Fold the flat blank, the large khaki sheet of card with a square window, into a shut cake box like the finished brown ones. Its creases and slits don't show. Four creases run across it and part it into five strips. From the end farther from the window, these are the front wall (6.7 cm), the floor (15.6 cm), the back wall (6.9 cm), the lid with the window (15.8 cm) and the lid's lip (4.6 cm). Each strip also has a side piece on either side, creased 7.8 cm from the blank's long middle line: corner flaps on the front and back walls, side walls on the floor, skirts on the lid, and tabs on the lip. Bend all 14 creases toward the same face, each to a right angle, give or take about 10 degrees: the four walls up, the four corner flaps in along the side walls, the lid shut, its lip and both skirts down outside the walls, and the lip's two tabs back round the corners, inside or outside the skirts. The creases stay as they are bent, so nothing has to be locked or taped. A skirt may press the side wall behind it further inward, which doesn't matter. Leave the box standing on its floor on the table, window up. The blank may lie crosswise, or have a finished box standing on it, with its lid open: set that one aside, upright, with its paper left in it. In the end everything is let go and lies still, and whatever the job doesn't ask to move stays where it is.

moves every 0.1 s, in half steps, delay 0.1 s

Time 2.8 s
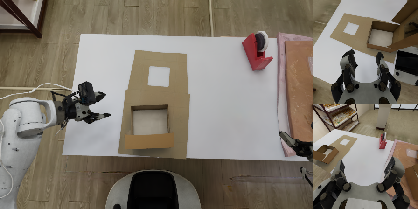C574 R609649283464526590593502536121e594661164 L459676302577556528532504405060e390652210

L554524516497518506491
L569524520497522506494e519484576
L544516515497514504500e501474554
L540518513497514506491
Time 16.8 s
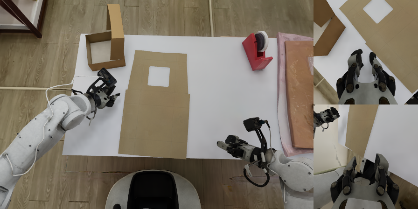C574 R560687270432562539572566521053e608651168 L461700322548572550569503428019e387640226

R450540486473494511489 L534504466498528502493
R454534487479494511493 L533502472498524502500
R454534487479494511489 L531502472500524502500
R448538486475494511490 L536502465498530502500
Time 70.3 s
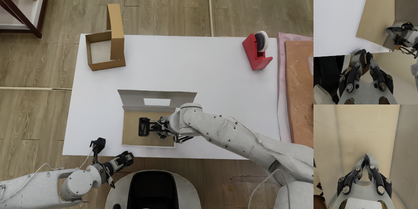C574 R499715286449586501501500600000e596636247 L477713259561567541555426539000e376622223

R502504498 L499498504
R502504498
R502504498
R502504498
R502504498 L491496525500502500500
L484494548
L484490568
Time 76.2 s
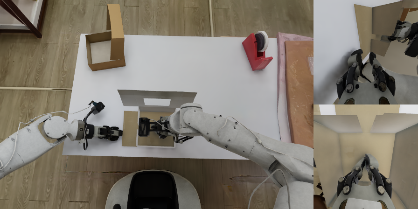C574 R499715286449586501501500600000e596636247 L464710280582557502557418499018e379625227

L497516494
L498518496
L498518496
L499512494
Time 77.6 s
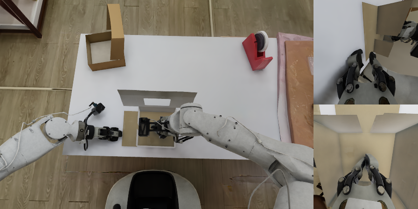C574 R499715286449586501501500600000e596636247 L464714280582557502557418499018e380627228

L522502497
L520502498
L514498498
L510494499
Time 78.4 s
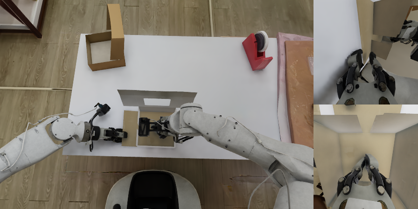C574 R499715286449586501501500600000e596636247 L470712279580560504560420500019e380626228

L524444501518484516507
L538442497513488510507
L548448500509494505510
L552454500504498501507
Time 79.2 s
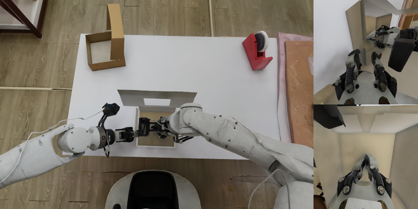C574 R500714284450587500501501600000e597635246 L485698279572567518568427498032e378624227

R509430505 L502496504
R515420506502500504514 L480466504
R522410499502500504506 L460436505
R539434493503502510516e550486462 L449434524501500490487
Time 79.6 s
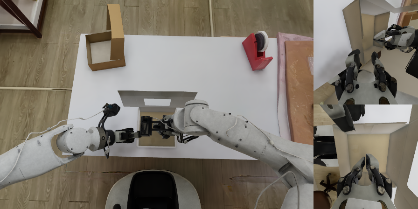C574 R503702284450586500501501600005e601631245 L483695278572567518568427499032e377622226

R548466484502502514511e559500442 L450448536498502480487
R561490474500502514510 L441462546496502480491
R536490483499500510500 L460476535499500488500
R538490485499502510517 L462474535501500488488
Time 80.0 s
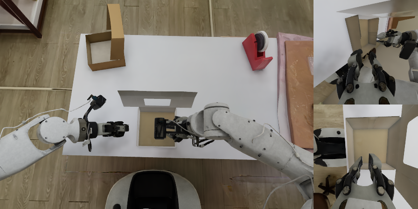C574 R512695281443582501501500600018e612628235 L473686283580558514559419500019e373617221

R546484480502500514516 L456464534498504480488
R564488476502502514511 L439462548497502478494e499508494
R538492485499502508500 L460476533499500488500e501510496
R540492483499502510517 L479478541499500490494
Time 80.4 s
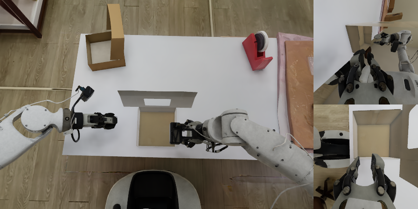C574 R522694276436577501502500600034e620625224 L463680290587548512548412500005e373618221

R552484478502500516516 L488466552498504484494
R564488476500502514511 L484462564500500486500
R560488477499502512518 L492464567499500490500
R558488477502502514517 L505462570499502490500
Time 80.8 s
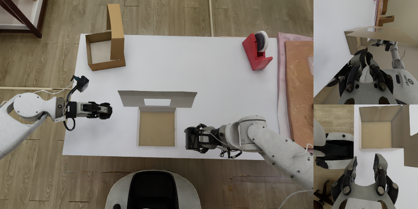C574 R531691272428570501502500600052e625621215 L462675298591541508541409502000e376620225

R562488476500502514511 L509460575501500490500
R540492485499502508500 L504472550501500494500
R516496498 L504474550501500494500
R500496502 L508468562501500492500
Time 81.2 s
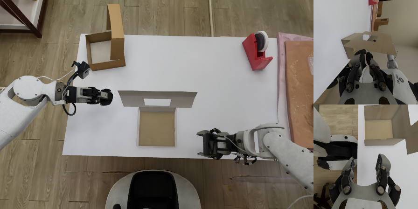C574 R540690268423564501502501600065e628617206 L463670309593536507536407503000e382622234

R499496504 L509460573501500490500
R500496504 L504470548501500494500e536512534
R500496504 L531484522e520512514
L561492505
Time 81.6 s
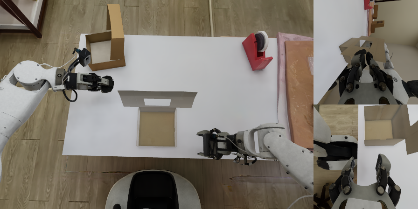C574 R540689268423564501502500600065e628617206 L464665320595532507532405503000e389624241

L558492497
L554492495
L554496499
L558494495
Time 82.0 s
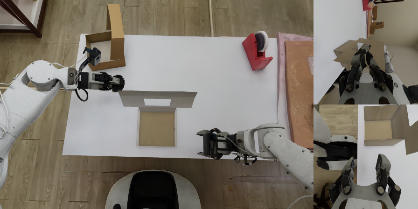C574 R540689268423564502502500600065e628617206 L475664320595531507531405503000e391626242

L532494498
L524494501
L527494503
L530492500
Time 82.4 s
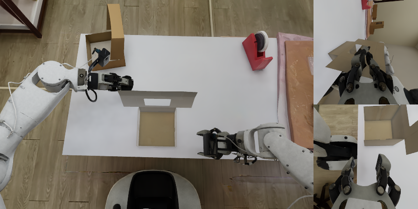C574 R540689268423564502502500600065e628617206 L482665319595531507531405503000e394627244

L524492499
L518494500
L516494500
L514494502
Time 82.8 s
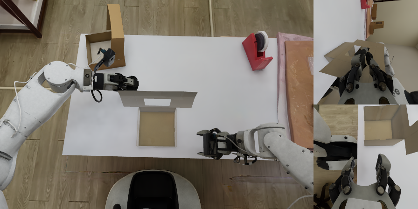C574 R540689268423564502502500600065e628617206 L487664319595531507531405503000e395627245

L514494502e508510503
L514494502e508510501
L512492501
L506494501
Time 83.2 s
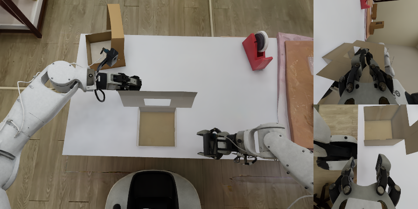C574 R540689268423564502502500600065e628617206 L489664319595531507531405503000e396628245

L502494502
L502496502
L500496502
L500496502
L500496502
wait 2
L500500486
L499502472
L498506464
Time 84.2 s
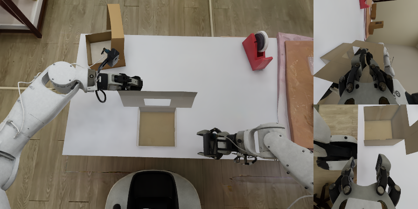C574 R540689268423564502502500600065e628617206 L490664317595531507531405502000e395628244

L498506464
L498506464
L498506464
L496516450499500506500
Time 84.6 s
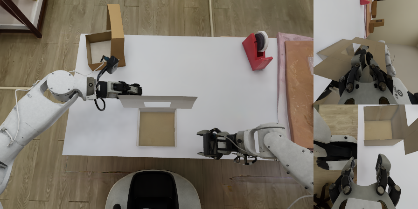C574 R540689268423564502502500600065e628617206 L489665310595531507531405502000e390628239

L496526436497500510500
L497524444497502510500
L497530446498502516500
L497536442499500522500e478498472
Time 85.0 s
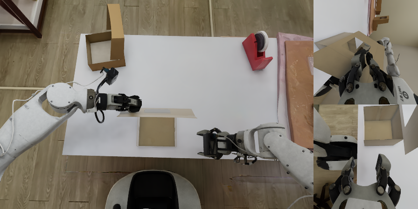C574 R540689268423564502502500600065e628617206 L489669300592539507539408503000e384627234

L500530448498502518500e483502476
L500530450498502518500
L496540448499500524500
L498534454496500519500
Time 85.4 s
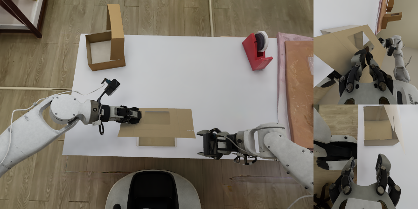C574 R540689268423564502502500600065e628617206 L488677289584554507554416504000e381627230

L501538456496502519500
L496550454499500522500
L499540458498502518500
L499544460498502514500
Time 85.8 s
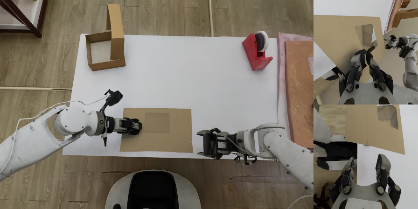C574 R540689268423564502502500600065e628617206 L488684282577564506564423505000e380626229

L499554460498500516500
L501544462497500512500
R470506502500504496500 L484522466499506504500e491506479
R446510503499506492500 L466512470500508500500e482498472
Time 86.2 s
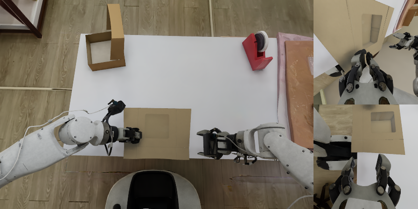C574 R540690269424565503504500600065e628617207 L487692275571571505570429504000e380627228

R435508494499502494500 L463510474498506500500
R461506495 L478506485
R469504496500500498500 L482504488500504500500
R470506500 L482506484
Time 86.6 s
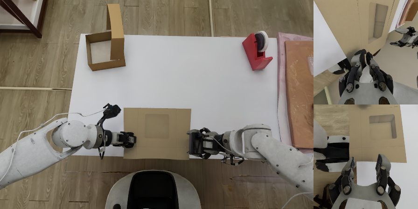C574 R531691269427568505507500600065e627620211 L482693272571570502570429502000e377626224

R465504494498500498500 L480508484498504502500
R473506495498502496500 L484506486
R477504497 L487504490
R481502496 L489502491
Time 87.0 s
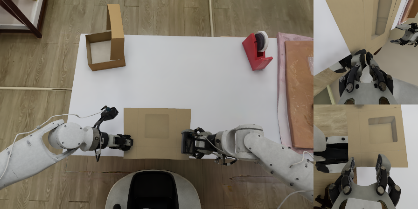C574 R526692269428570506508500600065e625622214 L479694269571571500571429500000e376625222

R486504498 L491504491500502500500
R486504498500500498500 L491504493
R486504498 L489504491498502500500
R483502496500500498500 L489504491
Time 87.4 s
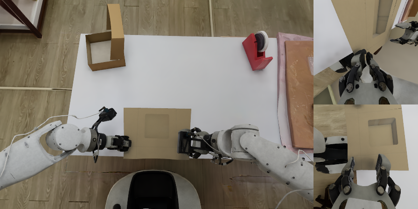C574 R523693270429570506509500600065e624623216 L477694268571571500571429499000e375624221

R489502495 L493504495
R493500495 L498504496
R498502496 L498502496
L498502496
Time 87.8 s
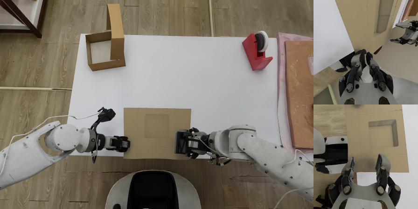C574 R522693269430571506509500600065e624624217 L476695268571571499571429500000e375623220

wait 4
R508510499 L494510499
R518520500 L488522499
R528538499 L488538501
R530548498 L496544500
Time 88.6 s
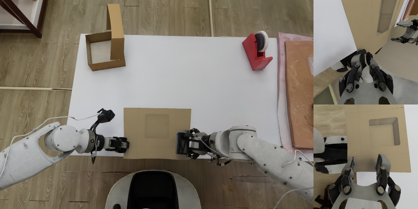C574 R523695269429570506508499600065e624624216 L475697267571571499571429499000e375624220

R526560495 L512542501
R522566495 L520538500
R507562493 L526530501
R495554495 L528522501
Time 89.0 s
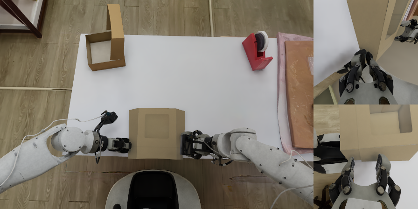C574 R527706269429571507509499600065e623626216 L477705267571571499571429499000e377628221

R485538496 L528514501
R484526498 L524510499
R490514499 L514504500
R498506498e498512496 L506502501
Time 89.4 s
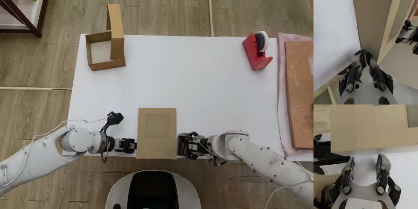C574 R525713269430571506509500600065e621630218 L482708267571571499571429499000e380631223

R512496499e504502487 L490496503
R524488499 L476490503
R517462510 L478480503500488500500
R502438518 L491472505502478500500
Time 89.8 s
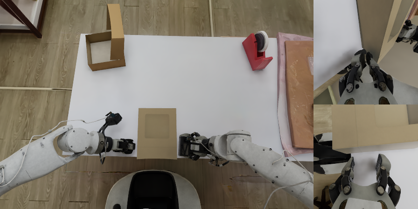C574 R528711268430571505509501600065e622629216 L479706267571571501571429502000e378630221

R493436521 L498474500502480500500e484496470
R496438521 L498476498500480500500e486498469
R496432521 L496474500500476500500
R495436523 L496476499500478500500
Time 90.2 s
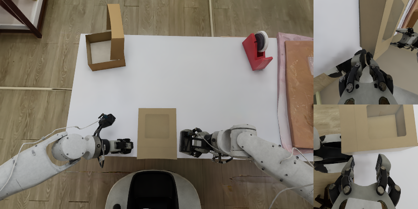C574 R526698272430571505509501600065e623627217 L478701268569571513570430513000e375628216

R477468529 L496472499500476498500
R458494537 L494466501500470498500
R452504538e469540540 L519478492500470500500
R460502533e472536532 L540492483500476500500
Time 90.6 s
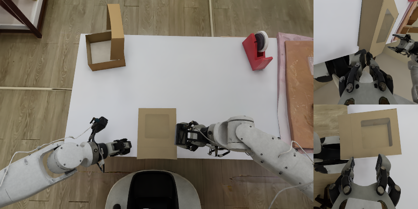C574 R520695278430571506508500600065e620628222 L478696268565571527566430527000e373627212

R467504524 L548496478500482498500
R482502514 L527498487500490498500
R495502507 L523498489500492498500
R500502504 L522500495500490500500
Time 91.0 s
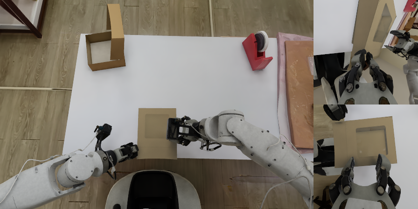C574 R515695281430571506508500600065e617632226 L484696265562571534562429534000e375632211

R500504502 L525498491500490500500
R500504502 L519498494500492500500
L517498494500494498500
R502504500 L514498496500494498500
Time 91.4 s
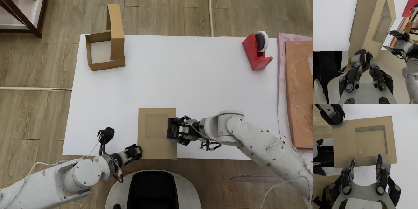C574 R515696281430571506508500600065e617632226 L488696264560571537560429537000e377636211

R502504500 L513498494500494500500
R502504502 L514498496500494500500
R502506502 L514498496
R502504500 L506498499
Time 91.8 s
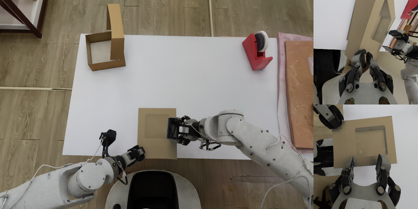C574 R515696281429570506509500600065e617632226 L490696263559571539559429539000e379639211

R502504500
R502504498
R502504498
R502504500
R502504500
R502504498
R502504498
R502504498 L508508485500498500500
R502504498 L516516468
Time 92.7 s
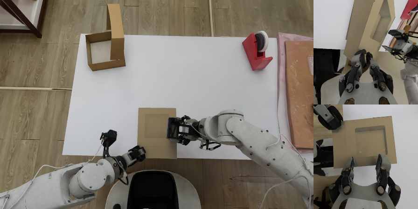C574 R515696281429570506509500600065e616633226 L491696263558571541558429540000e380640211

R502504500 L523528459498498498500
R502504500 L522534467
R502504498 L520542481
R502504498 L519544494
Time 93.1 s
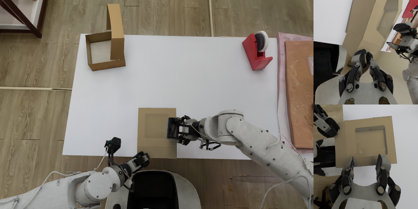C574 R515696281429570506509500600065e616633226 L495701257559570541557429540000e382644209

R502504498 L515542510
R502504498 L513536521
R502504498 L506522519
R502504498 L504510520
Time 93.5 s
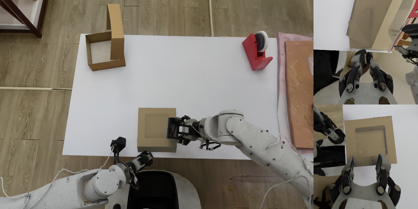C574 R515696281429570506509500600065e616633226 L498709259558571540557429541000e386648211

R502504500 L505508522
R502504500 L502506518
R504504500 L501502510
R504504500 L501498506
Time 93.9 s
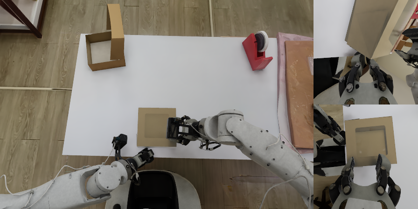C574 R515696281429570506509500600065e616633226 L498710261558571540558429541000e387649212

R504504500 L500496498
R502504500 L499494492
R502504500 L498496486
R504504500 L498500486
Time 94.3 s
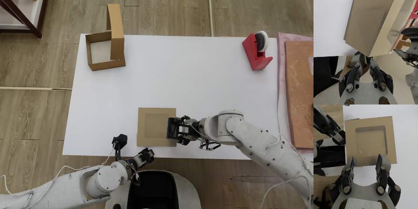C574 R515696281429570506509500600065e616633226 L498709261559570541557429541000e387649212

R504504500 L500500484
R504502500 L500498486
R502502500 L500498486
R502504500 L499500492
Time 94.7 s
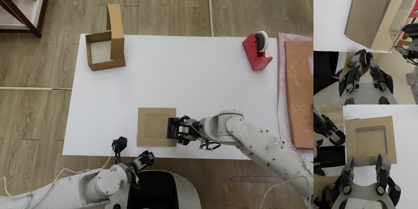C574 R515696281429570506508500600065e616633226 L499708258559570540557429541000e387649211

R504504500 L498502496
R504504500
R502502500
R502502500
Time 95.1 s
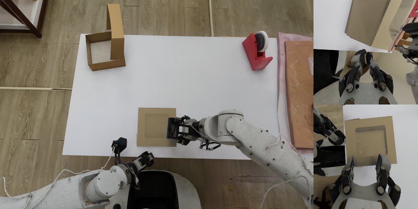C574 R515696281429570506508500600065e617632225 L498708258558570540557429541000e386647210

R504504500
R504504500
R502502500
R520482496498500500510 L473488495500500500517
R537462491498500500510 L447476492500500500517
R544448497502500500506 L433472494500500502513
R551458492504500500524 L433470494500500502519
R561470487502500500523 L433470494500500500518
